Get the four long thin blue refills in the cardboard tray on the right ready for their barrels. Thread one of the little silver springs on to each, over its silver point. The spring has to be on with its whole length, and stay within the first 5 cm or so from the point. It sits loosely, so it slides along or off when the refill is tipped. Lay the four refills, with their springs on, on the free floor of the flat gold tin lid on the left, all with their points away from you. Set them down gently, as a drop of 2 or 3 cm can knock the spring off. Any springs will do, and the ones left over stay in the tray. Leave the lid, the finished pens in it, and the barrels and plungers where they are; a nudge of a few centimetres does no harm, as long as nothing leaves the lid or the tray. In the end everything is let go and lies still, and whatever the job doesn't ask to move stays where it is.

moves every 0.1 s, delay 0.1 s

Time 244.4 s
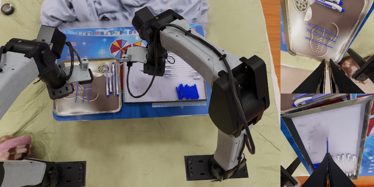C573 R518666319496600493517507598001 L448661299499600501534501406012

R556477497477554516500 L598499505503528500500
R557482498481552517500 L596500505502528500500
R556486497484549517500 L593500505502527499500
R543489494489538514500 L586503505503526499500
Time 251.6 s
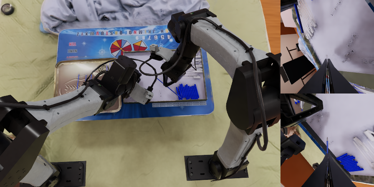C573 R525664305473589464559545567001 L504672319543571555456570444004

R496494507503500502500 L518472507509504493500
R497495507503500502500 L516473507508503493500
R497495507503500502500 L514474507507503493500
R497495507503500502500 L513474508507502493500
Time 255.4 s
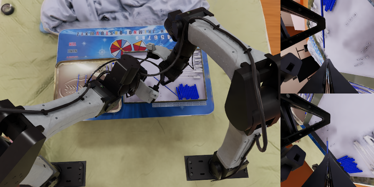C573 R524663307471590466558544568001 L510665320549565559458576451004

L504496499
L503496501
L502495501
L503495501
L503495501
L503495501
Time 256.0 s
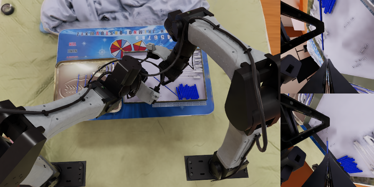C573 R524663307471590466558544568001 L510665319549565558458576450004

L503495502
L502495502
L502496502
L500498501
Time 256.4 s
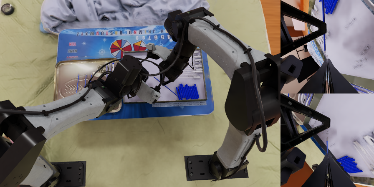C573 R524663307471590466558544568001 L511664319549565558459576450004

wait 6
L500498500
L501497500
L501497500
L501497501
L500497501
L500498500
hold
hold
hold
L500497500
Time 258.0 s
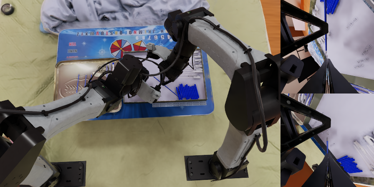C573 R524663307471590466558544568001 L511664319550564558459577450004

L500498500
L500498500
hold
hold
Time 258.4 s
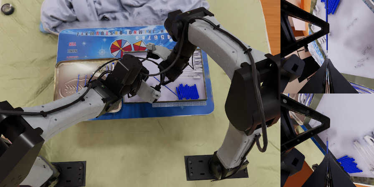C573 R524663307471590466558544568001 L511663319550564558459577451004

hold
L505500496
L510500491
L509500492
L506500495
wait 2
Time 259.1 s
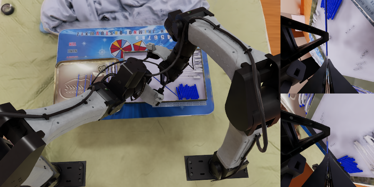C573 R524663307471589466558545568001 L514663317550564558458577451004

hold
L503501498
L505501495
L508501493
L511500491
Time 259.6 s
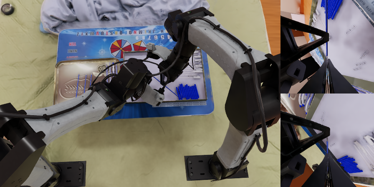C573 R524663307471589466558545568001 L514663317549564559459577451004

L510500491
L508500494
L505501497
L503501499
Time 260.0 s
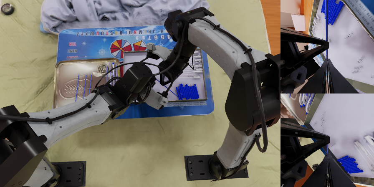C573 R523663307471589466558545568001 L517663314549564558458576451004

L503501499
L503501499
L503501499
L503501499
L503501499
L503501499
L503501499
L502501499
L502501500
hold
L502501500
hold
L501501500500500500515
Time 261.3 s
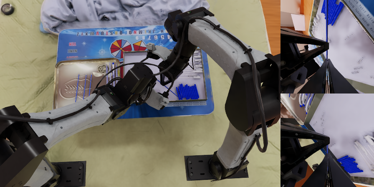C573 R524663307471589466558545568001 L517663314549564559459576451004

L501501500500500500515
L500501500500500500509
R499498496 L497503501
R499498495497500501500 L496504501
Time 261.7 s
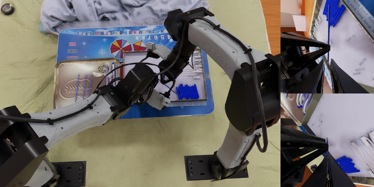C573 R524664309472591468558542569001 L518662314550563559459577452018

R499498495497500501500 L497504500
R499498495497500501500 L493504496499500502500
R499498495497500501500 L490504492498500503500
R499498496 L480503487497498506500
R499499498 L472501482496497508500
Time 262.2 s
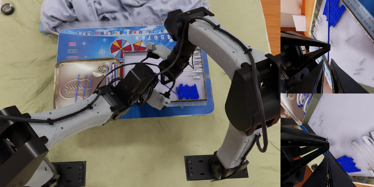C573 R524663308472590467558543569001 L518662314550564559459577451018

L456501480493492511500
L445501482491488514500
R487498518512501511500 L429507480486482517500
R474496537524501521500 L416514478482477520500
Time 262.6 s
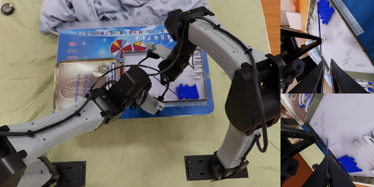C573 R523663308471590467558545568001 L510661308543570556457571445018

R466484548541504528500 L401516476477471519500
R463470554552507531500 L395514472474468518500
R464464544554517525500 L390510471471464514500
R464462540551528520500 L390507470469462511500
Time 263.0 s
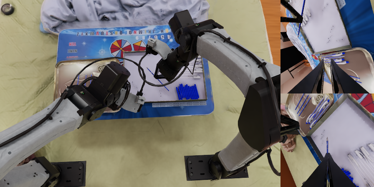C573 R517661314450586495552535578001 L485661305520584550468554422018

R460480521535537509500 L391504472468460508500
R458495510521544503500 L397499474469460503500
R453504506510546497500 L404496477471463500500
R454509502503548494500 L409496477473465497500
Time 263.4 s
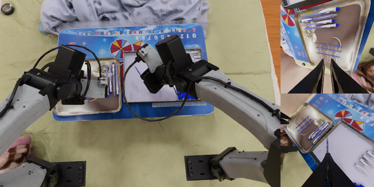C573 R503659311448580530568517571001 L451662302498595530508530405018

R453513496491545489500 L419500477474470496500
R453515489481541486500 L428503478475475494500
R453512491471539489500 L444503481480482494500
R455513490464538491500 L455502484484487494500
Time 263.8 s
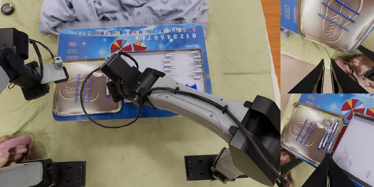C573 R482663305469589532588515545001 L422661302494599511546512412018

R458517503465534496500 L475500485489494495500
R461520511467529501500 L488500485491498496500
R476525517477522502500 L498500485492501497500
R487526523487516502500 L502500485493502497500
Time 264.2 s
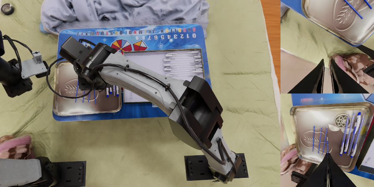C573 R463666307475596510596523513001 L411661302496600505556506417018

R500523513493510499500 L503500485493501497500
R502519506497506498500 L503500485494501497500
R502512502499504498500 L503500485493501497500
R500509504501503499500 L503500485494501498500
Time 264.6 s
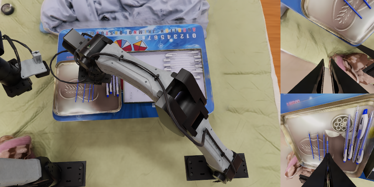C573 R462672311477597502597523501001 L411661301497600504556505417018

R500509504502502499500 L503500487494501498500
R499509505502502499500 L502500490496501498500
R500509505502502499500 L501500493497501499500
R500509505502502499500 L500500497
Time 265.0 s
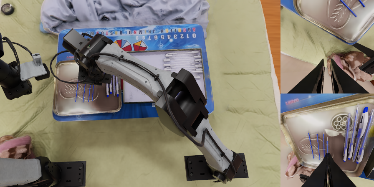C573 R462672311477597501597523500001 L412661298499600500555500417018

R500509505502502499500
R500509504
R501507503
R501504503
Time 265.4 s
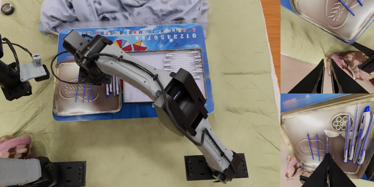C573 R462674311478597502597523499001 L412661298500600499555499416018

hold
R500498501
hold
hold
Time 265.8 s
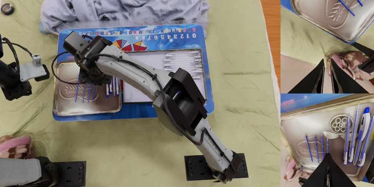C573 R463674312478598503598522498001 L412661298500600499555499416018

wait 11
R500501500
R500504500500500499500
R501510499499500498500
R502516498498500497500
R503519498497500497500
R503521497497500496500
R502517498498500497500
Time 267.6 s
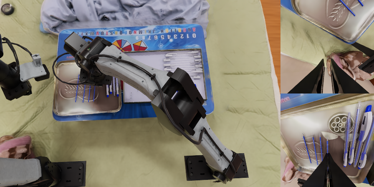C573 R463677311480598502598521498001 L412661298499600499555499416018

R501512499
R501508499
R501507499
R501507499499500499514
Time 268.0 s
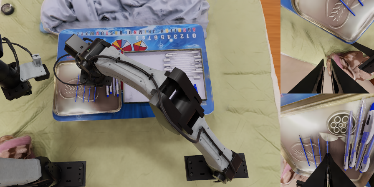C573 R463679312480598501598520498001 L412661298499600499555499416018

R502507498499500498509
R502507498
R502507498
R501504499
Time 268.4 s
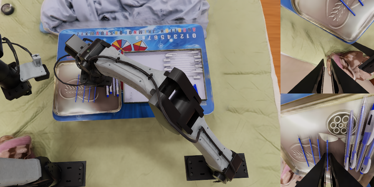C573 R463680312481598501598520498011 L412661298499600499555500416018

R501502499
R501502499
R501502499
R501502499
R501496499500500500500
R501490499501500501500
R501478499502500503500
R501467499503500504500
R500454497505500506534
R497441496507500509534
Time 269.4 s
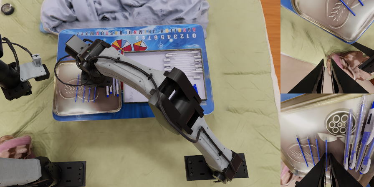C573 R464679311481598501598519498018 L412661298499600499555500416018

R495435492508500511519
R494436488508500511500
R495449487507500509500
R496462489505500507500
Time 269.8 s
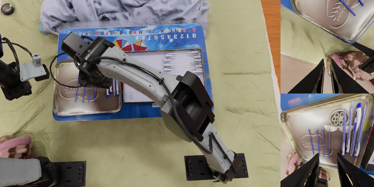C573 R464667307477597504597523499044 L412661298499600499555500416018

R498473494504500506500
R499477499503501505500
R498476503503501506500
R497474504504501506500
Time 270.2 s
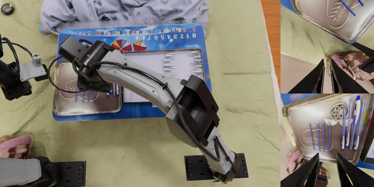C573 R464666304477597504597523499044 L412661298499600499555500416018

R496474504504500507500
R496474504504500507500
R497476504504500506500
R498483503503500504500
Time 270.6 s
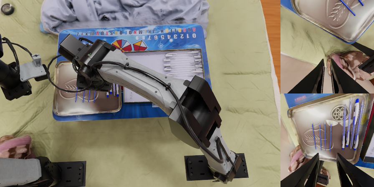C573 R464662304474596506597526500044 L412661298499600499555500416018

R499493502
R500502501
R500504500
R500504500
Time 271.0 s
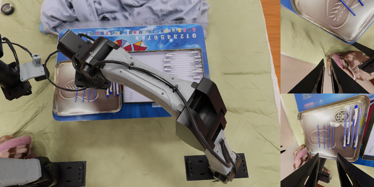C573 R463658305471595508596529500044 L412661298499600499555500416018

R500504500
R500504500
R500504500
R500504500
R500504500
R500504500
R500504500
R500504500
R500503500
R500503500
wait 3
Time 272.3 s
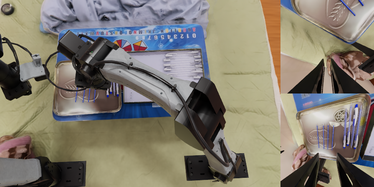C573 R463659305472596508596528500044 L412661298499600499555500416018

hold
hold
hold
hold
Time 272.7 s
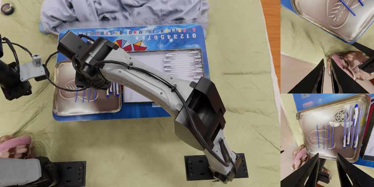C573 R463659305472596508596528500044 L412661298499600499555500416018

hold
hold
hold
hold
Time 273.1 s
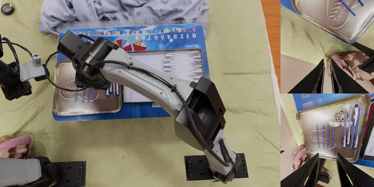C573 R463659305472596508596528500044 L412661298499600499555500416018

hold
hold
hold
hold
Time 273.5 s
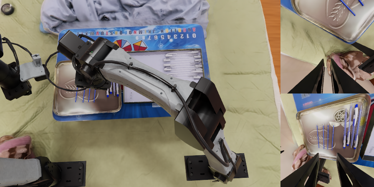C573 R463659305472596508596528500044 L412661298499600499555500416018

done
